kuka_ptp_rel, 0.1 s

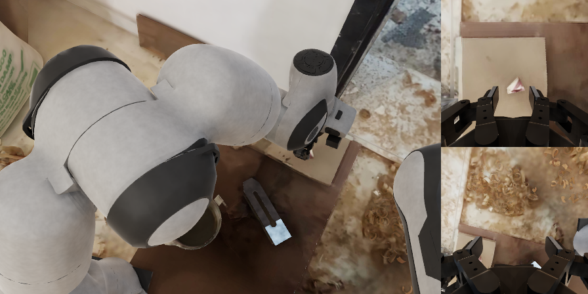R joints -8 -42 -12 -161 -9 119 32, 295 -339 260, 0 0 -100, -100 0 0, 85. L joints -33 25 -6 -124 -19 152 38, 437 -153 59, -6 -20 -98, -97 25 1, 42. Camera 59 -19 946, 34 8 -94, 24 -97 0

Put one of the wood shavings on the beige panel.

R: GRIP(84.9)
L: PTP_REL {A1 1.60, A2 -2.28, A3 0.20, A4 -3.09, A5 -0.09, A6 0.41, A7 1.50}
L: GRIP(52.3)
